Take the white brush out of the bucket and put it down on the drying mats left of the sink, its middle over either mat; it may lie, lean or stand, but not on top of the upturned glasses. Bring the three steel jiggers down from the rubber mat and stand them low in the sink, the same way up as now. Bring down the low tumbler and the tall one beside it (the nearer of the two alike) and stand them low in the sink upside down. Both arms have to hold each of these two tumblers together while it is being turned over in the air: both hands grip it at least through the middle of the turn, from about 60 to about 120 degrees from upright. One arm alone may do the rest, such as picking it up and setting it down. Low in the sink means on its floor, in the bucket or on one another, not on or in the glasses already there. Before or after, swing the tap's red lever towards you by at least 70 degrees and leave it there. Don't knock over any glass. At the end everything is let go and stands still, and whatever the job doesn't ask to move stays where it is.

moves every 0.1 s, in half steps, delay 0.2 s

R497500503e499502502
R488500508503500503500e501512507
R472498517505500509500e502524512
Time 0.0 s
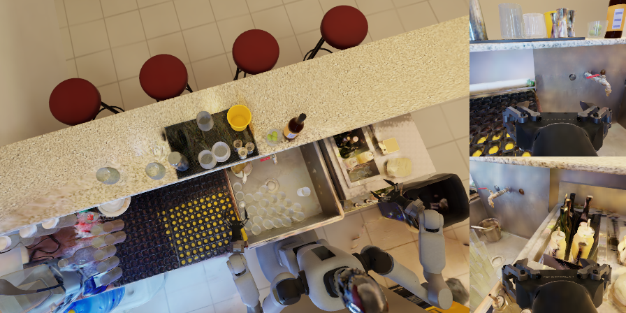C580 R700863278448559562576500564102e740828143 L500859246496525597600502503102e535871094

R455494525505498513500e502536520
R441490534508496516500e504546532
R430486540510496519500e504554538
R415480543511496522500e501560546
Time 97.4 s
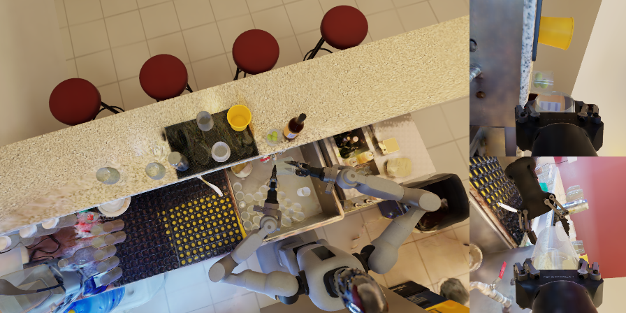C580 R560817296408529525479407529076e717795255 L550817298508485599485402486074e482848159

R510508506506500479490 L505512504506498479490
R509506506505500483490 L505508504507498483490
R509506506504500484490 L505508504506498485490e546562497
R509508506504500484490 L505508504503498486490e555568492
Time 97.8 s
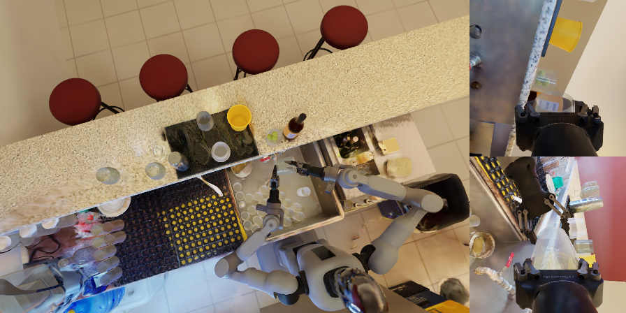C580 R562818297412539526467409525076e716791254 L552819299504480598472406482074e489860159

R507508505503500486490 L503508503503500486490
R507506505503500488490 L501506503505500487490
R507506503505500489490 L501506503505498489490e551550493
R507506505505500489490 L502504501505498489490e559556492
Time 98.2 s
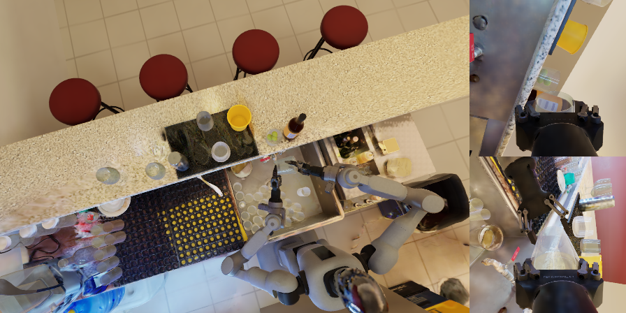C580 R563819297417548527457413522076e713787255 L554821299502476597462410479074e499872159

R505506504501500492490 L499504502501498492490
R505506504501500492490 L499502502501498492490
R507504505502500490490 L501502503504498491490e545534495
R507506505505500489490 L504504502505498489490e555540492
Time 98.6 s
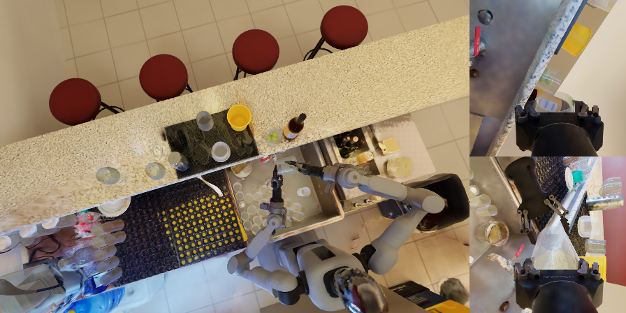C580 R564820297420553527451415520076e712784255 L555823300500475597457413477074e507880157

R507508505503500488490 L501506503505498489490
R507506505503500488490 L501504503504498491490
R507506505503500488490 L502504501504498491490
R509508504503500488490 L504506502504500491490e548526494
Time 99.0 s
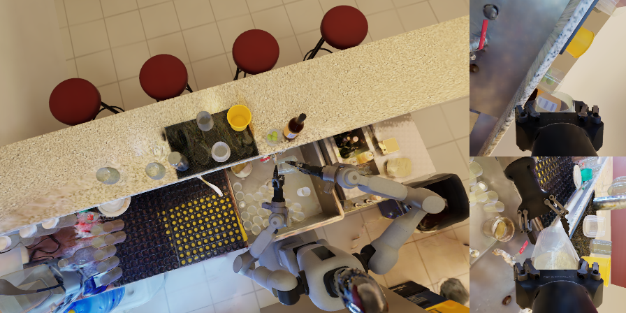C580 R565820298423558528445418518076e710782255 L556824300497472596451417475074e515886157

R509508506501500492490 L504504502503500493490e546526493
R505506504
R503504503 L496498500
R503502503 L496496500
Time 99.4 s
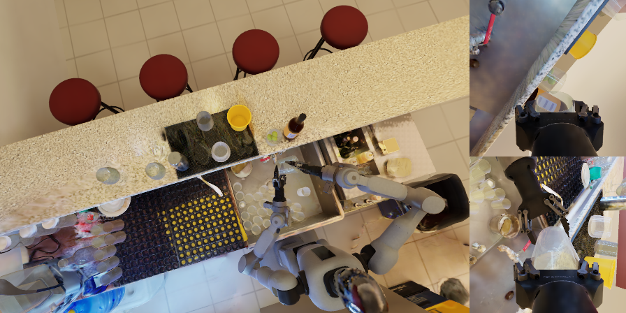C580 R566821298427562529440421516076e708779255 L557825300495471596446420473074e522889156

R503502503 L496496500
R503502503 L496496500
R503502503 L496496500
R503502503 L496498500
R503502503 L496498500
R503502503 L496498500501498498529
R503502503 L496498500501498498529
R503502503 L498498499500500500526
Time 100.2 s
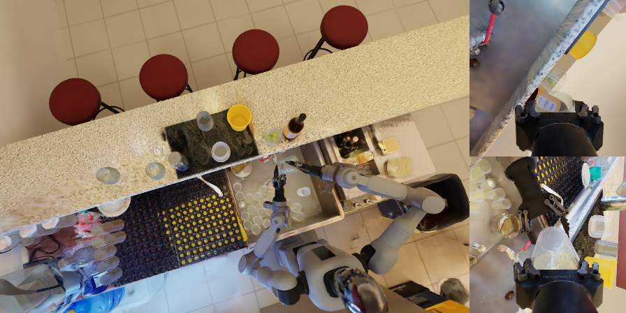C580 R566821298427562529440421516076e708779255 L557825300495471595446420473075e522890156

R499496502 L504504500497502501509
L504502500
hold
hold
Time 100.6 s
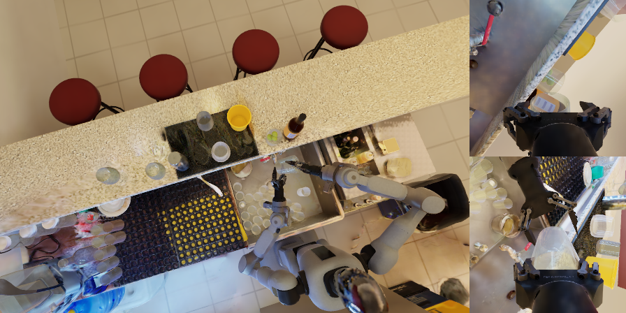C580 R567822298427563529440422517076e709779255 L556825300495471595446420472101e522890156

hold
R511494500 L494506500
R520488498 L485512500
R526484495 L478516500
R525482493 L478520500e508504480
R522484494 L478518500e510506480
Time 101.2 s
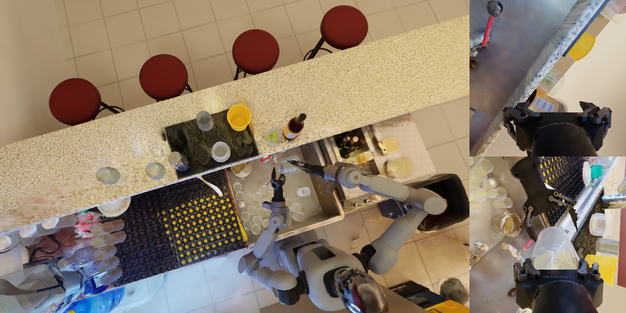C580 R569821299427562529440422517076e710780254 L555825300495471595446420473101e522889154

R524494495502500496490 L478518500
R526506495502498494490 L477518499499498502500
R527512498503496493490 L475518498
R530516499503498493490 L477518499497498503500
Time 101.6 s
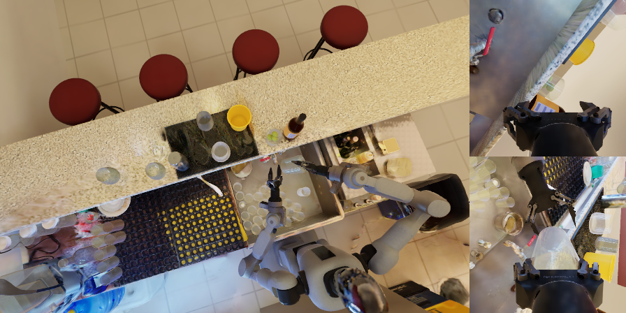C580 R574818298428563529439422516076e714780251 L551828300495470595446420473101e522890151

R522510498 L481514499
R520516499500498494490 L484510498498500506500
R520522499501496492490 L484508498497500507500
R521524502503498493490 L482508497494498509500
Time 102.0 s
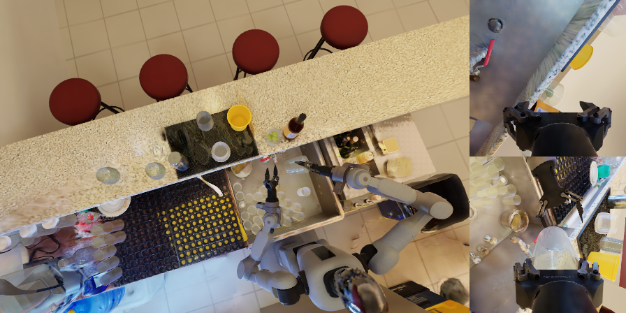C580 R579821298430565530436425514076e717781250 L547830299495471596448419473101e520888148

R521524502503498493490 L483508495495498507500
R518524499501496492490 L484504496497498507500e495496487
R519524501501498492490 L486502497496498509500e491494490
R521526502501498492490 L490498494495498511500
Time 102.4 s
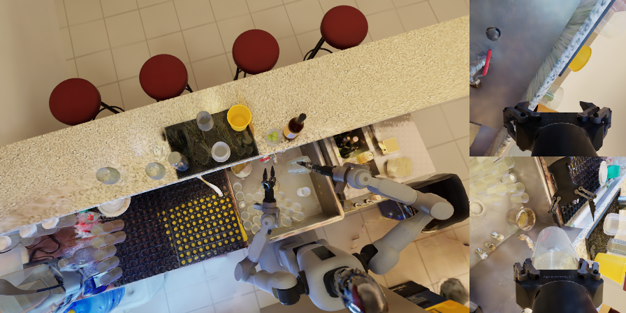C580 R583825299433568529432428512076e718781249 L544831299495474596453416475101e517886147

R522526500501498492490 L488496493495498511500
R520526499503498493490 L490494494495500511500
R520526499503496493490 L489494495495498511500
R518526499501496492490 L489490495495498511500
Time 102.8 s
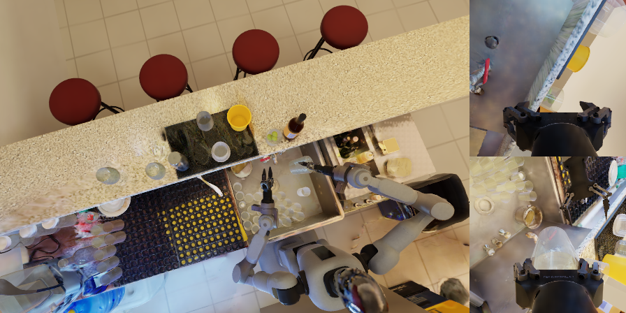C580 R587829299436571530428431510076e719782248 L542831298496477597459412477101e513884145

R518528503501498492490 L491490494495498511500
R516530502501498492490 L490490494497498514500
R517532500501498492490 L491490494495498513500
R517528500501496492490 L491492494495498511500e490492498
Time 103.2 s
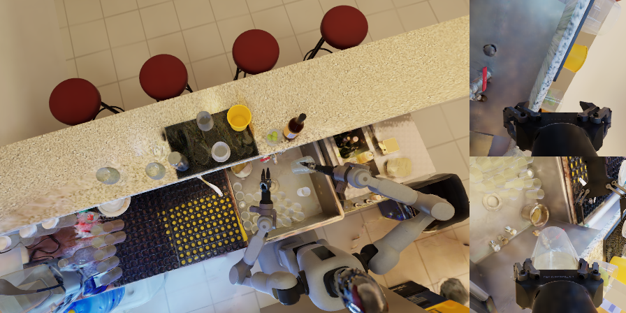C580 R590834300439573530425434507076e720783248 L540830297497480598467408480101e509881145

R517528500501496492490 L493488495498498510500e494494500
R516530504501498492490e500514506 L493494495495498511500
R516532504502498490490e500514506 L491492494495498513500
R513530501501496492490 L491488494495498511500
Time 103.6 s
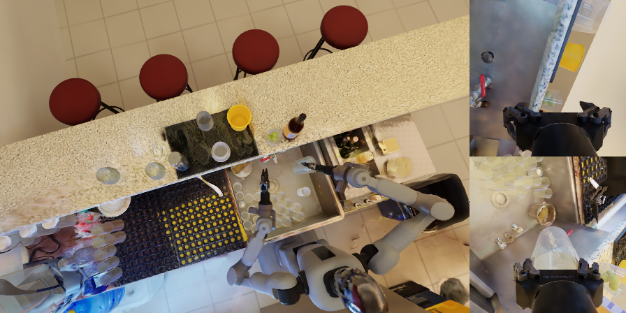C580 R593839301442576530421438504076e721784248 L538829296497483599475405483101e506879145

R511526500501496492490 L491490494495498511500e492494499
R512528503501498492490 L491490494495498511500e494496498
R512532503501498492490 L491490494495498511500
R510534502501496492490 L493492495497498512500
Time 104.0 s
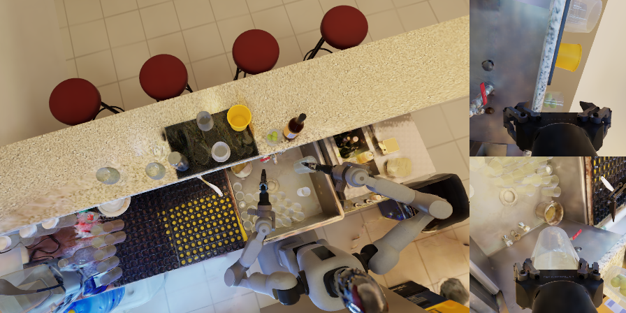C580 R596844302446578531418443502076e721786249 L537828295497487599483402487101e502875145

R510534502501496492490 L491490494497498512500
R508530501501498492490 L491494494495500511500
R508530501501498492490 L491488494495498511500
R509530504501496492490 L493490495495498511500e497496503
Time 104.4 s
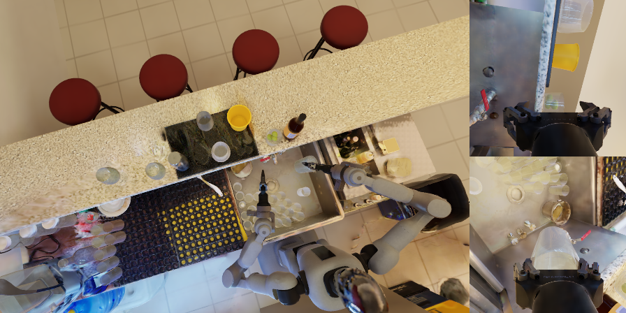C580 R598849304449580531415447500076e720786249 L535827294497490599491401490101e499873144

R509534504502496490490 L493490495495498511500e499498502
R509532506502498490490 L491492494495498511500
R507530503501498492490 L493490495495500511500
R509530506501498492490 L493490495497500512500
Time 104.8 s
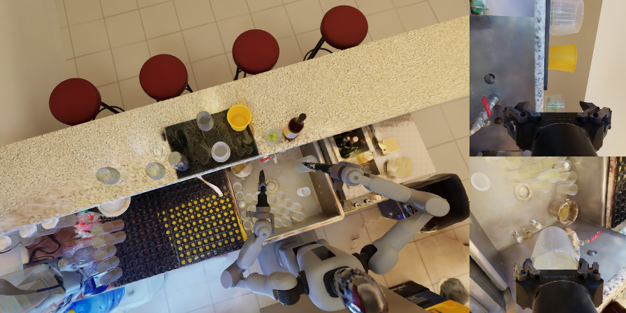C580 R600855305453582532413451497076e719786250 L533826293496494600499400493101e497870145

R509532506501496492490 L491490494497498512500
R507532505501496492490 L491492494495498513500e492492503
R507534505501498492490 L491490494495498513500e493494506
R507530503501498492490 L493490495496498509500
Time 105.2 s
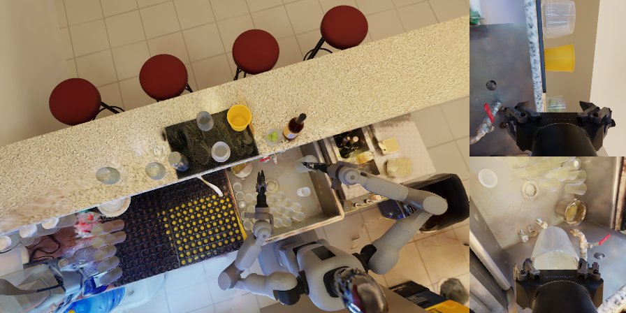C580 R601860307457584532410456495076e717787252 L532825292496496600507400497101e494867145

R507530505501498492490 L493490495495498511500
R508530507503498493490 L493490495495498513500
R507534505501496492490e492512510 L493490495497498512500
R507534503501496492490 L493492495497500512500
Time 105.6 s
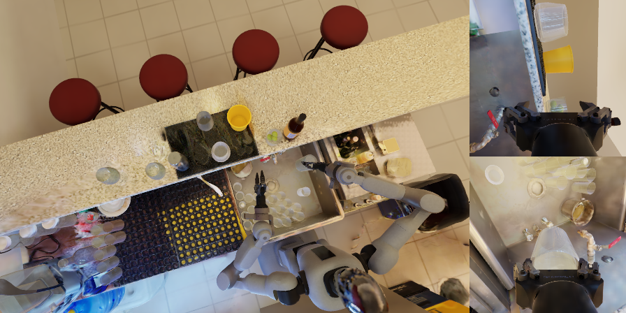C580 R603865308461586533408460493076e716787253 L530823292494500600515401501101e492864145

R505530504501498492490 L493494495495500511500
R507528505501498492490 L491490494495498511500
R509532506501498492490 L493490495495498513500
R509532506501498492490 L493492495495498513500
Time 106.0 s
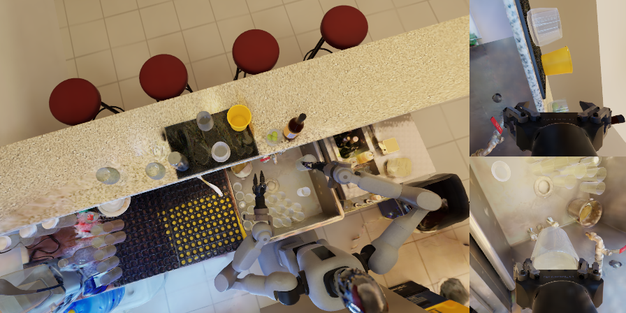C580 R604871310464587534407465491076e714789255 L528822291493502600522403504101e489860145

R507532505501496492490 L493492495495498511500e491488505
R507530505501496492490 L495494496495500511500
R509530504501498492490 L493492495495500511500
R509532506504498491490 L491490494495498513500
